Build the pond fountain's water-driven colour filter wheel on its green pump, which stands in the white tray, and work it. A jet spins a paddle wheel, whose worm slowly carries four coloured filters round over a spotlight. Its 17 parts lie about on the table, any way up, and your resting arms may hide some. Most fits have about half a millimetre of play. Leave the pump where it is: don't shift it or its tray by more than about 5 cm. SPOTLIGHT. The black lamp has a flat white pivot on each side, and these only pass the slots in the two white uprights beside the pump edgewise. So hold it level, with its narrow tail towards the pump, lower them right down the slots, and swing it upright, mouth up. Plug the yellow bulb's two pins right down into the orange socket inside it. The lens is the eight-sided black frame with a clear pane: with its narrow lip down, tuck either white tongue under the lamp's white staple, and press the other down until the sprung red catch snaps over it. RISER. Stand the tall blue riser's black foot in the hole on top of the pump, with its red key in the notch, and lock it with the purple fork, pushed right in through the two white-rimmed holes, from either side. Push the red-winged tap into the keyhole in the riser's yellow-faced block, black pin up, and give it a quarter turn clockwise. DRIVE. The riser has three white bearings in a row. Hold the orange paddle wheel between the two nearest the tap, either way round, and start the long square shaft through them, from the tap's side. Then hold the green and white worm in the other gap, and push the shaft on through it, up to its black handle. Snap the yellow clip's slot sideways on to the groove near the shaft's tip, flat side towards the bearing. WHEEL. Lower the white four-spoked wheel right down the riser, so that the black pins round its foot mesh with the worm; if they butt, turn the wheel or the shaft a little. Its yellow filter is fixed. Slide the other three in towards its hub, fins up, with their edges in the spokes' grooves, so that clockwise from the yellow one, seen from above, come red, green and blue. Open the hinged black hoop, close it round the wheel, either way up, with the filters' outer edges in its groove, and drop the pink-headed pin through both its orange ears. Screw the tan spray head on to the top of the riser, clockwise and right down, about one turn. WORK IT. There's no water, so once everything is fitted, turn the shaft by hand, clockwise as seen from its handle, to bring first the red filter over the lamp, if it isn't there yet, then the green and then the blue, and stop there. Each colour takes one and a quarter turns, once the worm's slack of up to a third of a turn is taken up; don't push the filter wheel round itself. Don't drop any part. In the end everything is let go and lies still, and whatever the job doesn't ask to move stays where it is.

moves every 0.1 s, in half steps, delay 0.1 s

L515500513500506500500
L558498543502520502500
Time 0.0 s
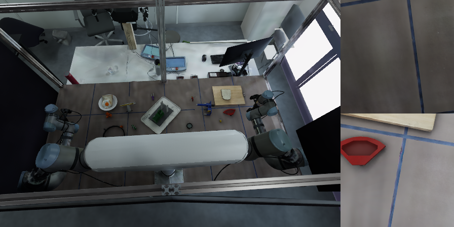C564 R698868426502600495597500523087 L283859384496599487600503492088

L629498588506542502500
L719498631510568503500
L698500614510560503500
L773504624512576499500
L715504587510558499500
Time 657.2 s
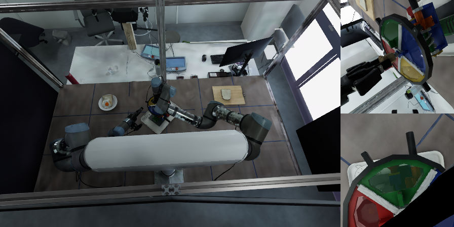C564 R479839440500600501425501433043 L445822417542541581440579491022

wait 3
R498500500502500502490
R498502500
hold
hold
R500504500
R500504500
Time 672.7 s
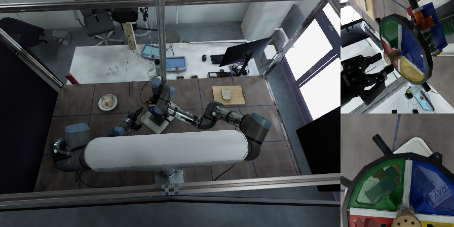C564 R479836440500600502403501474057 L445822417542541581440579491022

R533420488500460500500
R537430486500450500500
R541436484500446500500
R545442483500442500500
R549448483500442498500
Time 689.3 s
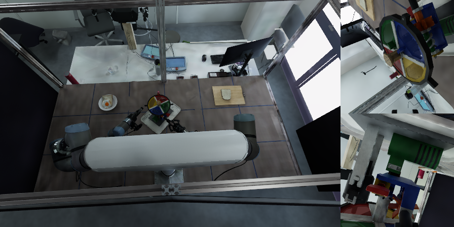C564 R498871410422498562438514423020 L445822417542541581440579491022

R500500500298496661490
R500500500294496664490
R500500500290496668490
R500500500286496672490
R500502500281496676490
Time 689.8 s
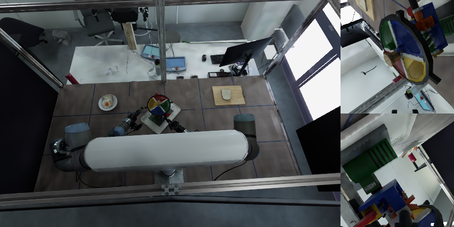C564 R498871410422498562455432442020 L445822417542541581440579491022

R500502500275496679490
R500502498271496681490
R500500498267496685490
R500500498263494688490
R500500498258494692490
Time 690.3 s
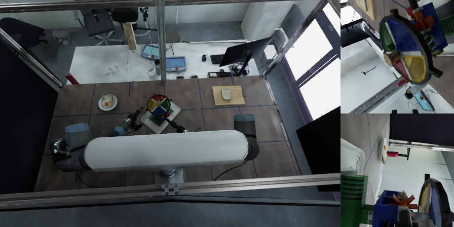C564 R498871410422498562510401510020 L445822417542541581440579491022

R500500498254494696490
R500500498250494700490
R500500498246494704490
R500500498239494707490
R500500498235494711490
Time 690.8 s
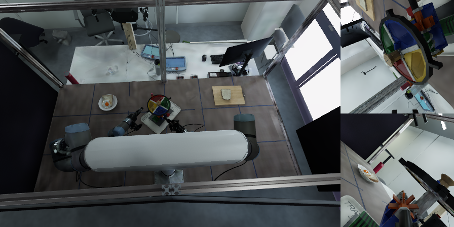C564 R498871410422499562551441563020 L445822417542541581440579491022

R500500498231494715490
R500500498227494718490
R500500498223494722490
R500500498218494726490
R500500498212494728490
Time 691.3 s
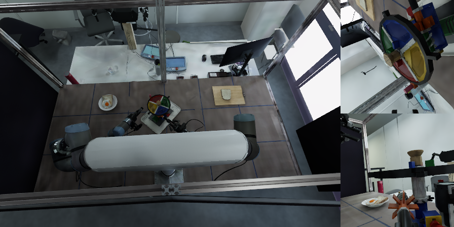C564 R498871410422498562558534574020 L445822417542541581440579491022

R500500498208494731490
R500500498208494731490
R500500498208494731490
R500500498218494724490
R500500498227494716490
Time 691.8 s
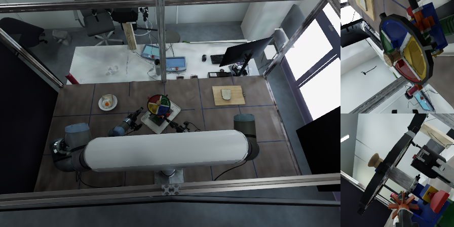C564 R498871410422498562519594527020 L445822417542541581440579491022

R500500498246496704490
R500500498263496688490
R500500498290496666490
R500500500317496646490
R500500500349498619490
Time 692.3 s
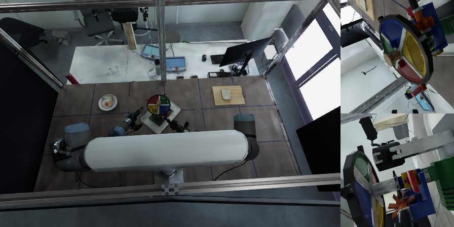C564 R498871410422498562467585460020 L445822417542541581440579491022

R500500500380498595490
R500500500414498569490
R500498500443500545490
R500500500471500524490
R500500500485500511490
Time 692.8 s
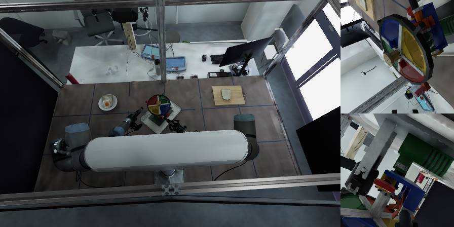C564 R498871410422499562444547431020 L445822417542541581440579491022

R500500500494500506490
hold
hold
hold
hold
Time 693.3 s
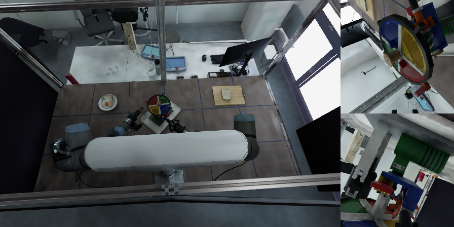C564 R498871410422498562443543430020 L445822417542541581440579491022

R500500500500500500522
R500500498500500500522
R500500498500500500522
R500500498500500498522
R500500498500500498520
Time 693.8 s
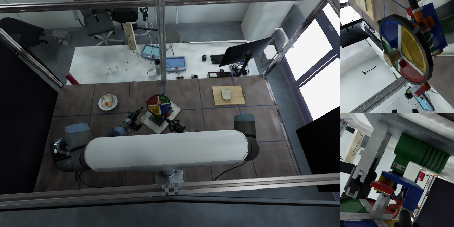C564 R498871410422498562443543430037 L445822417542541581440579491022

R500500498500500498505
hold
hold
hold
hold
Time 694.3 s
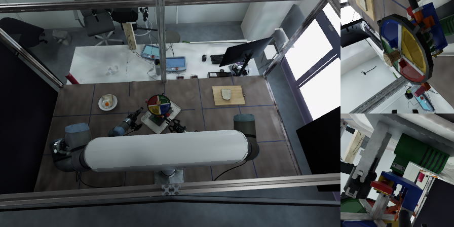C564 R498871410422499562444543430042 L445822417542541581440579491022

hold
hold
hold
R500500502536500474500
R500500502571500446500
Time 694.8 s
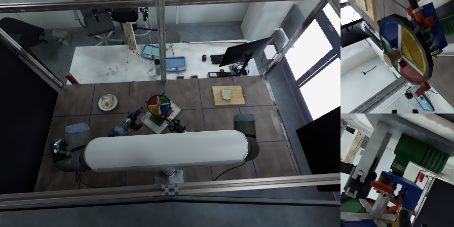C564 R498871410422499562444544430042 L445822417542541581440579491022

R500500502603502418500
R502502502626502401500
R502502502637504390500
R502502502643504386500
R502502502647504382500
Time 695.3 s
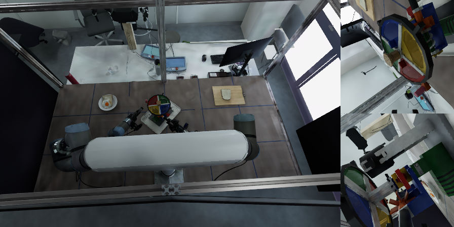C564 R498871410422498562475593471042 L445822417542541581440579491022

R502502502649504381500
R502502500653502377500
R500502500656502375500
R500502500660502373500
R500502500664502369500
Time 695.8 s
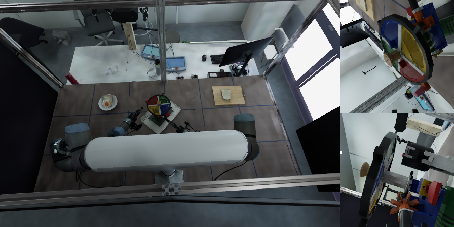C564 R498871410422498562534583544042 L445822417542541581440579491022

R502502500666504367500
R502502500670504364500
R502502502674504362500
R502502502676504360500
R502502502681504356500
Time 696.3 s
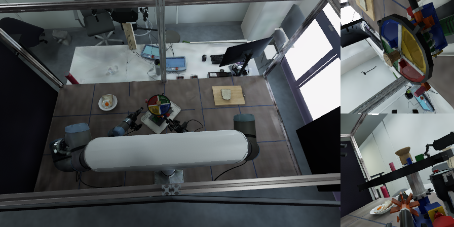C564 R498870410422498562561518577042 L445822417542541581440579491022

R502502502683504354500
R502502502687504351500
R502502502689504349500
R502502502693504345500
R502504502697504343500
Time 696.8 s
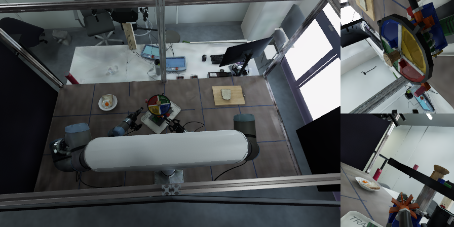C564 R498870410422498562548435559042 L445822417542541581440579491022

R502504502700504339500
R502502502704504338500
R502502502708504336500
R502502502710504332500
R502502502714504330500
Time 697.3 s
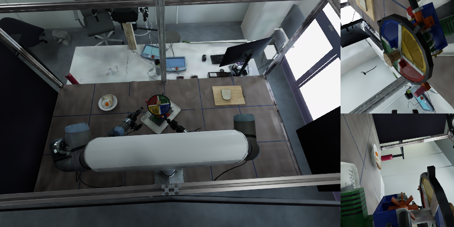C564 R498871410422498562500400497042 L445822417542541581440579491022

R502502502717504326500
R502502502721506325500
R502502502725506323500
R502502502727506319500
R502502502731506317500
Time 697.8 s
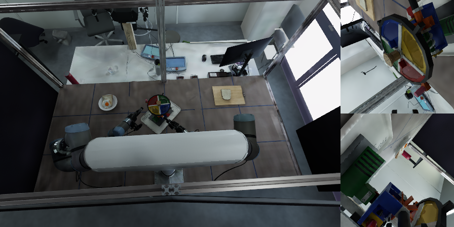C564 R498871410422499562449446434042 L445822417542541581440579491022

R502502502735506313500
R502502502737504312500
R502502502742504308500
R502502502744506306500
R502502502744506306500
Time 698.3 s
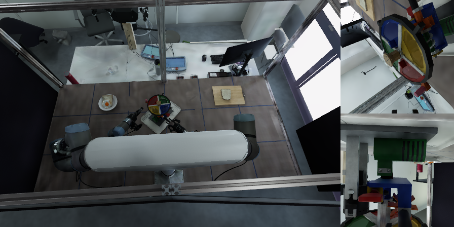C564 R498871410422498562439522424042 L445822417542541581440579491022

R502502502742506306500
R502502502733504313500
R502502500723504323500
R502502500704504338500
R502502500685504351500
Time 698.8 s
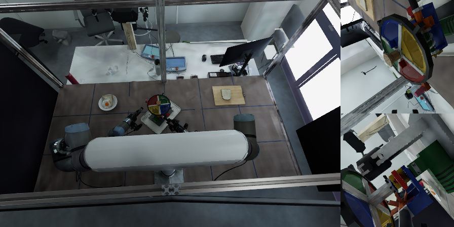C564 R498871410422498562476593472042 L445822417542541581440579491022

R502502500658504373500
R502502500630502395500
R502502500599502420500
R500500500567502446500
R500500500538500470500
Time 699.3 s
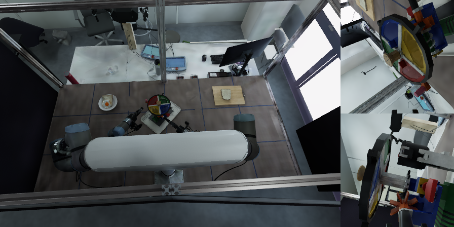C564 R498871410422499562520594527042 L445822417542541581440579491022

R500500500519500485500
R500500500508500492500
hold
hold
hold
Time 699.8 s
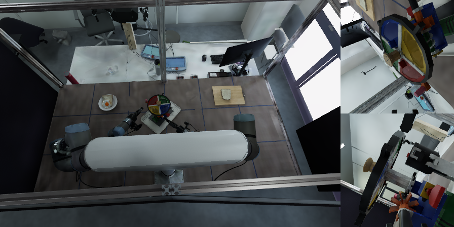C564 R498871410422499562526590535042 L445822417542541581440579491022

hold
hold
R500500500500500502460
R500500500500500502460
R500500500500500502460
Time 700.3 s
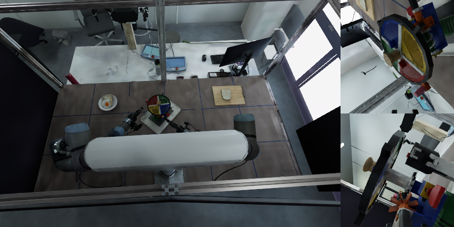C564 R498871410422499562526590535042 L445822417542541581440579491022

hold
R502502500500500500468
R502502500500500500478
R502502500500500498478
R502502500500500498479
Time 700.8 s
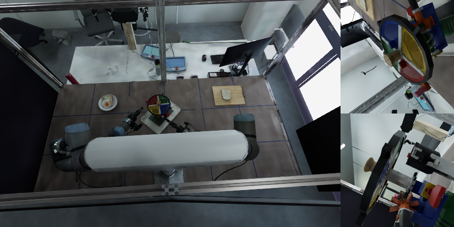C564 R498871410422498562526590535021 L445822417542541581440579491022

hold
hold
hold
hold
R498498500464500530490
R498498500428498558490
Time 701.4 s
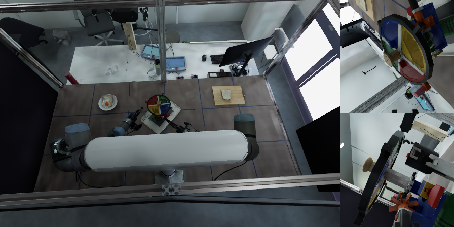C564 R498871410422499562523592531021 L445822417542541581440579491022

R498498500393498586490
R498498500372498605490
R498498500359498614490
R500498500353498618490
R500500500349498621490
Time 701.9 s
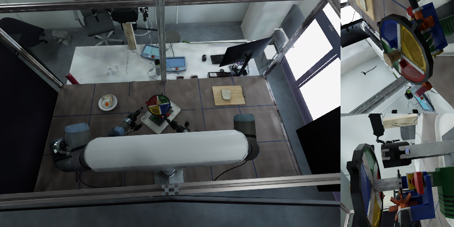C564 R498871410422499562481596478021 L445822417542541581440579491022

R500500500342496625490
R500500500338496629490
R500500500334496633490
R500500500330496636490
R498500500326496640490
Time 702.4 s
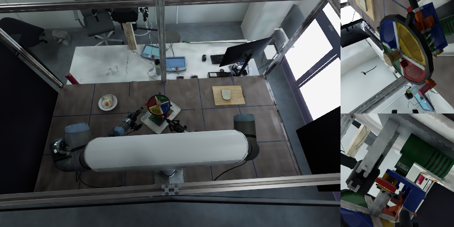C564 R498871410422499562442539428021 L445822417542541581440579491022

R498500500319498644490
R498500502315498647490
R498500502311496651490
R500500502307496655490
R500500502302496659490
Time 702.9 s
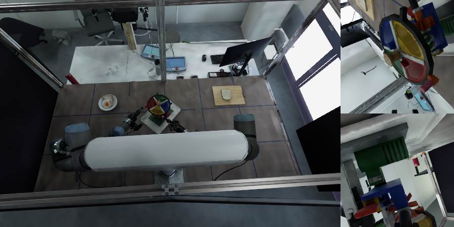C564 R498871410422499562448446434021 L445822417542541581440579491022

R500500502296496662490
R500500500292496666490
R500500500288496670490
R500500500284496672490
R498500500279496675490
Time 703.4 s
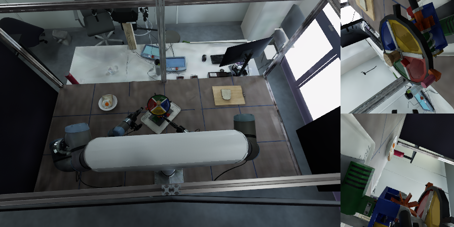C564 R498871410422499562489402483021 L445822417542541581440579491022

R498500500273496679490
R498500500269496683490
R498500500265496687490
R498500500260496690490
R498500500256496694490
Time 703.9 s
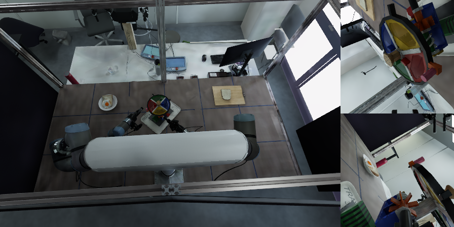C564 R498871410422499562544428554021 L445822417542541581440579491022

R498500500252496698490
R498498500246496702490
R498498500242496705490
R498498500237496709490
R498498500233496715490
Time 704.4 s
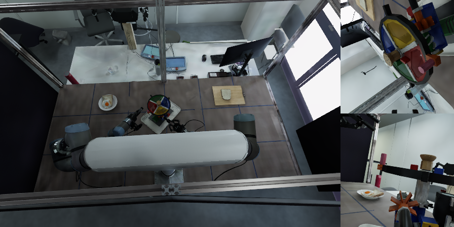C564 R498871410422499562562499578021 L445822417542541581440579491022

R498498500229496719490
R498498500225496720490
R498498500225496720490
R498498500223496722490
R498498500233496715490
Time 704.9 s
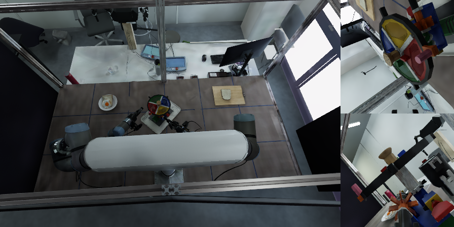C564 R498871410422499562535582545021 L445822417542541581440579491022

R498498500241496707490
R498498500260496692490
R498498500277496677490
R498498500305496657490
R498498500332498634490
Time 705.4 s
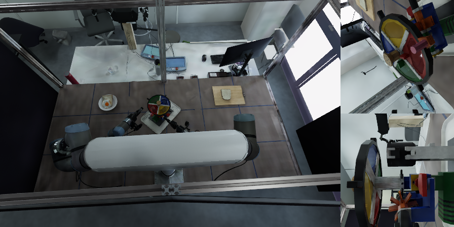C564 R498871410422499562488598486021 L445822417542541581440579491022

R500498500363498610490
R500498500395498584490
R500498500426498560490
R500500500456500535490
R500500500479500519490
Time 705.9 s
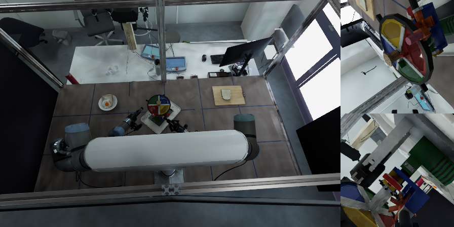C564 R498871410422499562451562439021 L445822417542541581440579491022

R498500500489500509490
R498500500496500504490
R498500500
hold
hold
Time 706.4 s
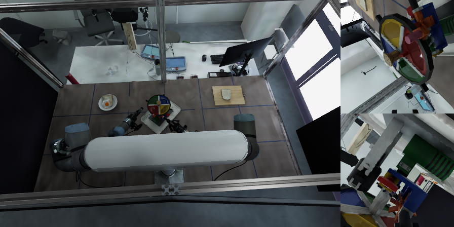C564 R498871410422499562449558437021 L445822417542541581440579491022

hold
hold
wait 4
R500500500500500500521
R500500500500500500521
R500500500500500500521
